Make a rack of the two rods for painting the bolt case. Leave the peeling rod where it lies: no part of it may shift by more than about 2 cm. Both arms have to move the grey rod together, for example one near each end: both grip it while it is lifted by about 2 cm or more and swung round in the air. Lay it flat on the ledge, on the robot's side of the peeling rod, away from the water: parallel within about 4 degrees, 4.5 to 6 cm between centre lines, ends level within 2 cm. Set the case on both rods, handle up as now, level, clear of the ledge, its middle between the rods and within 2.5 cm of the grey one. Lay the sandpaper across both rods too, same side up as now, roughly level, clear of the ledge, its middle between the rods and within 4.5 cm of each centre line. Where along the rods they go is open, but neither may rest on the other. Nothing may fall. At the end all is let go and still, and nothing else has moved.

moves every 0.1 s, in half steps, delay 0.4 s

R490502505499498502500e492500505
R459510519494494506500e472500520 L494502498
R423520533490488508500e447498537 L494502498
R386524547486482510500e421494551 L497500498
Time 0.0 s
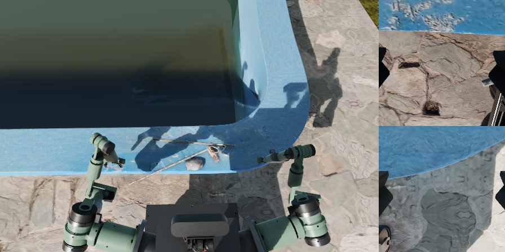C560 R616824376498597526600501502076e637806318 L391825367499600496600501501076e377800325

R355526551485476509500e402488563 L497500498
R337522549484472506500e391478565 L496502499
R328518540486468500500e384468565
R329512532487466494500e381458561
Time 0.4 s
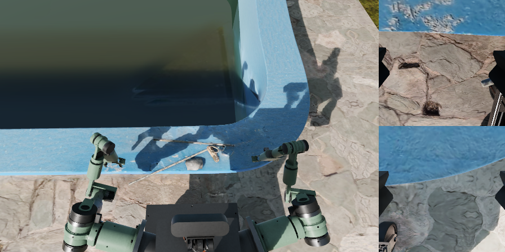C560 R605828381494598520600505507076e630806322 L391825367499600497600501501076e377800325

R342506523489468491500e386452554
R363500516493470488500e397450545
R391496510497472486500e412454533
R422496506499480487500e434462524
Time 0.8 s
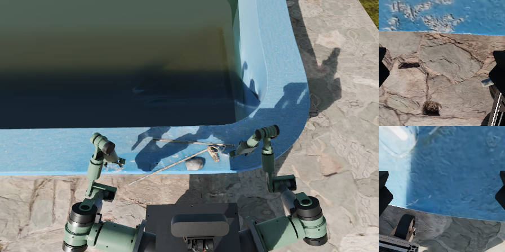C560 R572834390490599506596508526076e608802334 L391825367499600496600501501076e377800325

R453496503498488492500e460474514
R480496501499494497500e483488508
R494496501
hold
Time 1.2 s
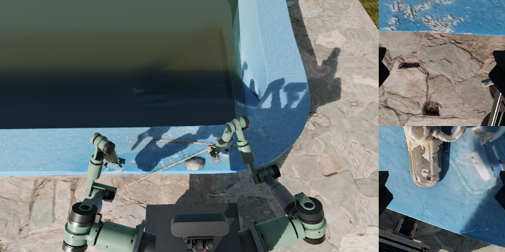C560 R547835392498600500590501544076e589793342 L391825367499600496600501501076e377800325

hold
hold
R499508497499500502480
R502518497500502500480
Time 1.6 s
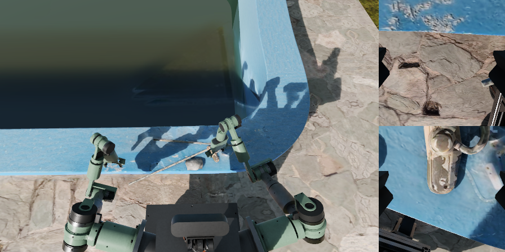C560 R543835393501600500588499547076e585791344 L391825367499600496600501501076e377800325

R502520497500502500485
R502518497
R501510496
R499510497
R500514500
R500514500
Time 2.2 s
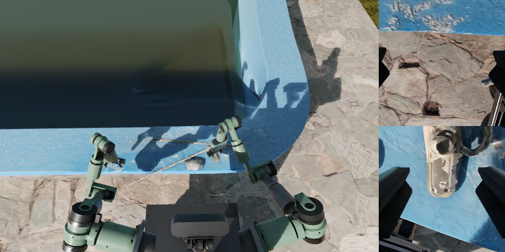C560 R543837393500600501588499547053e585792343 L391825367499600496600501501076e377800325

R500512500
R501512498
R501510498
R500508500
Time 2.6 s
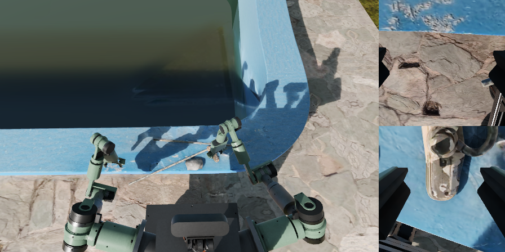C560 R543839392500600501588500547055e586793342 L391825367499600496600501501076e377800325

R500508500
R500506500
R500504500
R500504500
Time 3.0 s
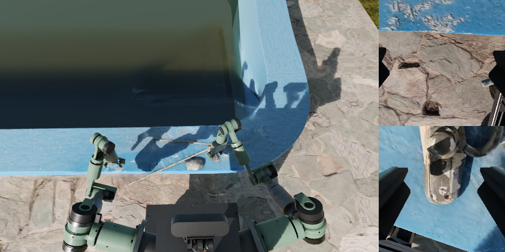C560 R543842392500600501588500547055e586794341 L391825367499600496600501501076e377800325

R500506500
R500506500
R500506500
R500504500
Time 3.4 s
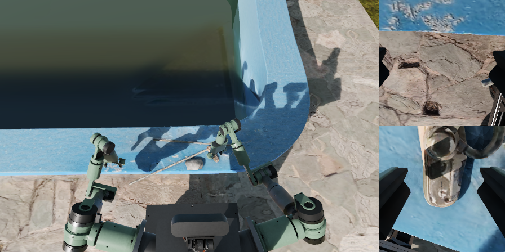C560 R543843392500600501588500547055e587794340 L391825367499600496600501501076e377800325

R500504500
R500504500
R500504500
R500506500
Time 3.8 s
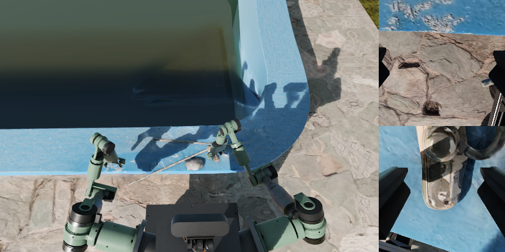C560 R543844392500600501588500547055e587795340 L391825367499600496600501501076e377800325

R500506500
R500504500
R500504500
hold
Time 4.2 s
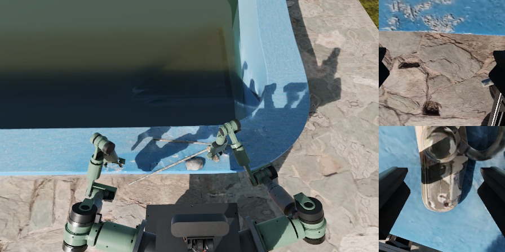C560 R543845393500600501589500547055e587795340 L391825367499600496600501501076e377800325

hold
hold
hold
hold
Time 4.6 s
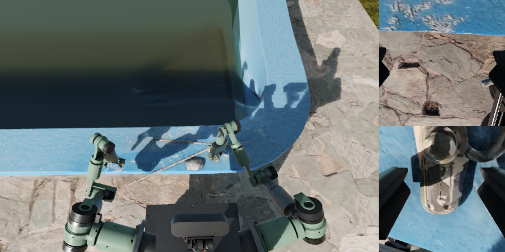C560 R543846393500600501589500547055e587795339 L391825367499600496600501501076e377800325

R500502500
R500504500
R500504500
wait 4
R500502500500500500495
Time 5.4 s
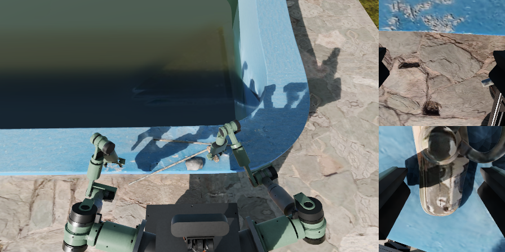C560 R543846393500600501588500547055e587796339 L391825367499600496600501501076e377800325

R500500500500500500495
R500500500500500500495
R500500500500500500491
R500500500500500500491
R498500499500500500491
R500500500500500500491
R500500500500500500491
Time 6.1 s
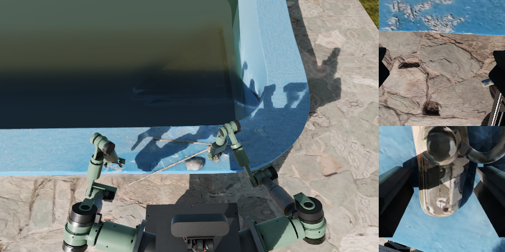C560 R543847393500600501588500547049e587796339 L391825367499600496600501501076e377800325

R500500500500500500495
R500500500500500500495
R500500500500500500495
R500500500500500500506
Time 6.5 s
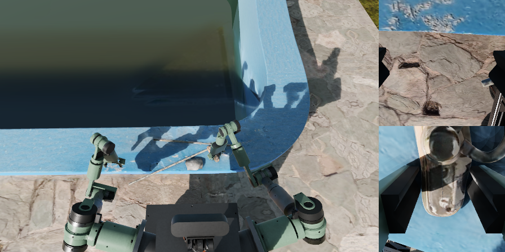C560 R543847393500600501588500547039e587796339 L391825367499600496600501501076e377800325

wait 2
R501488498
R504476498500498500500
R505472496500496500500
R501482498
R510492492500486500500
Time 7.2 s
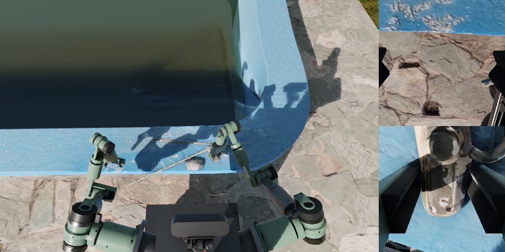C560 R543847392500600500588500547039e587796339 L391825367499600496600501501076e377800325

R520496484500474500500
R519498486500478500500
R519500486500480500500
R521500483500476500500
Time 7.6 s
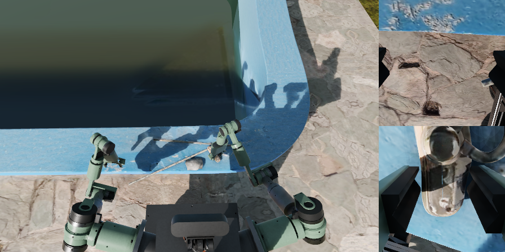C560 R544843391501600500587499550039e588795340 L391825367499600496600501501076e377800325

R521500483500476500500
R520502484500476500500
R523502484500476500500
R523500484500476500500
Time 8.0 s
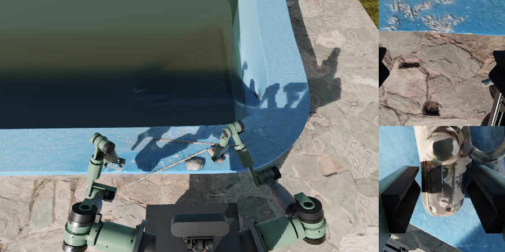C560 R548842388500600500576500565039e593797340 L391825367499600496600501501076e377800325

R513500492500486500500
R510500492500488500500
R512500489500484500500
R515500488500484500500
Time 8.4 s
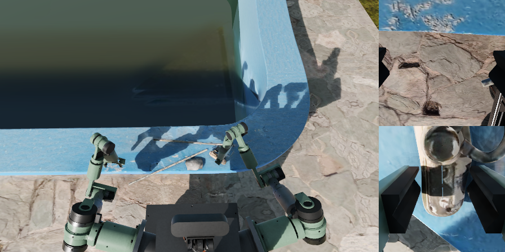C560 R552842385500600501563499578039e598798339 L391825367499600496600501501076e377800325

R515500488500484500500
R510500492500490500500
R509502494500490500500
R509502494500486500500
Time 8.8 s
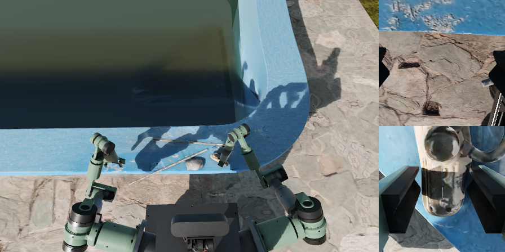C560 R555843382500600500554500584039e602799338 L391825367499600496600501501076e377800325

R510502492500486500500
R509502494500488500500
R508502495500492500500
R505504496
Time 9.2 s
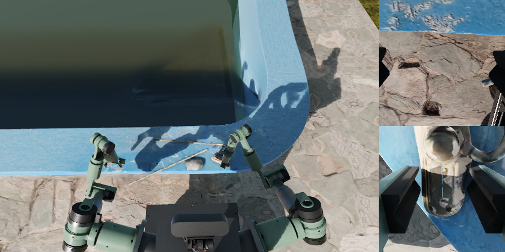C560 R557843381500600500545499589039e605800338 L391825367499600496600501501076e377800325

R501506498
R500508500
R501508498
R501506498
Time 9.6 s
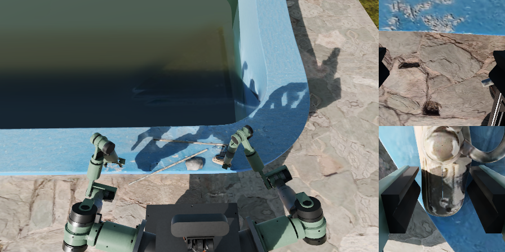C560 R559843380500600501539499592039e607800338 L391825367499600496600501501076e377800325

R500504500
R500504500
R500506500
R500506500
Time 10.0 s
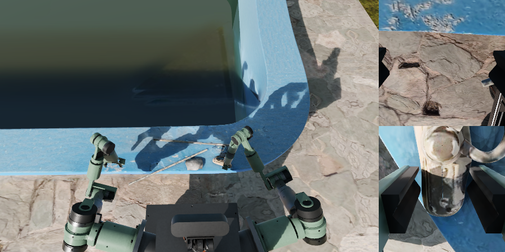C560 R559844379500600500539500592039e607801337 L391825367499600496600501501076e377800325

R500504500
R500504500
R500504500
R501506498
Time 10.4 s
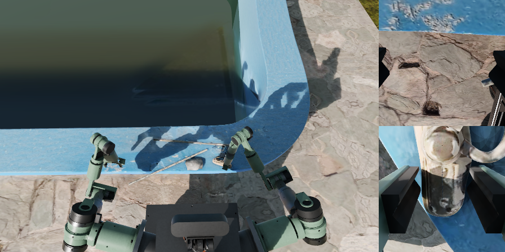C560 R559845379500600500539500592039e608801336 L391825367499600496600501501076e377800325

R501506498
R500504500
R502502501
R500502500
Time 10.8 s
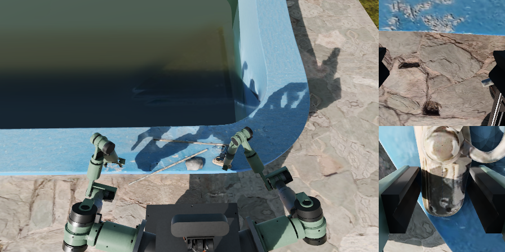C560 R559846379500600500539500592039e608801336 L391825367499600496600501501076e377800325

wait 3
R500500500500498500514
R500500500500498500511
R500500500500500500508
hold
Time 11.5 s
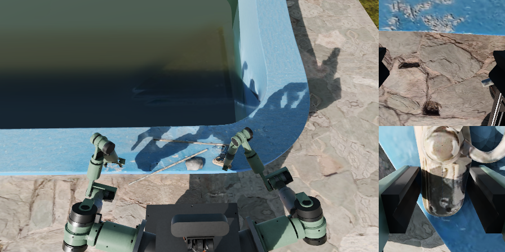C560 R559847379500600500538500592039e608802335 L391825367499600496600501501076e377800325

hold
hold
R500488500
R500476500
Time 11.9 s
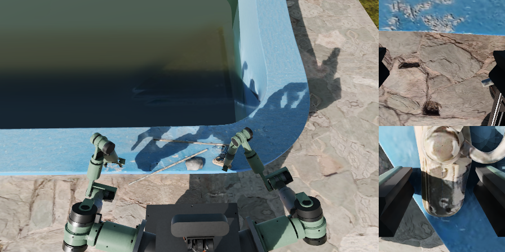C560 R559847379500600500538500593049e608802336 L391825367499600496600501501076e377800325

R500472500
R499472502
R500482500
R500482500
R500476500
R499470502
R500478500
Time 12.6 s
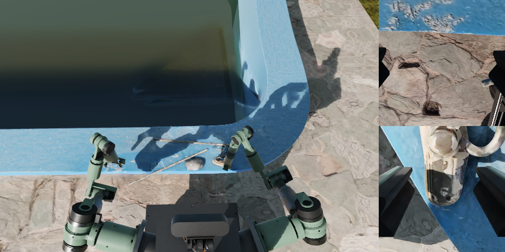C560 R559842378501600500538500593049e607800338 L391825367499600496600501501076e377800325

R500490500
hold
hold
hold
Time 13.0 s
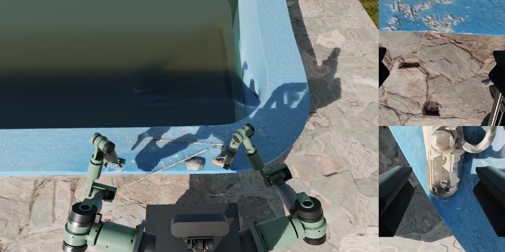C560 R560838379501600500538500593049e606799340 L391825367499600496600501501076e377800325

R495498504500498500500e495498504
R485498516500492500500e484494506
R469496532501486503500e469488511
R454494544501480506500e455482514
R443492551502474504500e444476516
R435492556502468504500e435470519
